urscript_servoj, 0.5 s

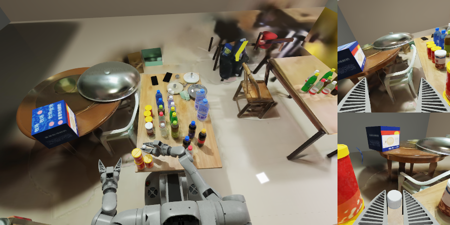R joints -78 -1 -27 -98 -12 -31 43, 530 211 141, 41 82 -39, 90 -44 0, 35. L joints 158 28 -35 -160 -36 26 25, 382 406 270, 90 23 -36, 13 -95 -27, 118. Camera -74 28 1301, 62 -3 -78, -7 -100 -3
servoj([-1.3558, -0.0108, -0.4644, -1.7055, -0.2162, -0.5430, 0.7492]) # right
rq_move(181) # right
servoj([2.7554, 0.4826, -0.6117, -2.8000, -0.6274, 0.4618, 0.4444]) # left
rq_move(4) # left

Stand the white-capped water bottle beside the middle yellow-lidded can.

servoj([-1.3562, -0.0098, -0.4685, -1.7469, -0.2232, -0.5826, 0.7558]) # right
rq_move(195) # right
